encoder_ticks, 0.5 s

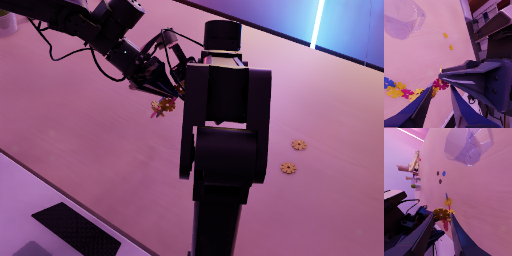R joints 34 87 61 -14 -21 53, 321 -13 158, 36 70 -61, -3 -65 -76, 31. L joints -34 87 60 -17 24 -32, 300 4 147, 29 -71 -64, -33 -70 63, 31. Camera -268 -476 707, 60 45 -66, 60 -80 0
2431,3036,2743,1888,1808,2656,31,1660,3039,2731,1859,2318,1686,31

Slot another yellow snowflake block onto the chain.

2437,3040,2744,1860,1797,2656,0,1664,3036,2737,1891,2306,1687,0
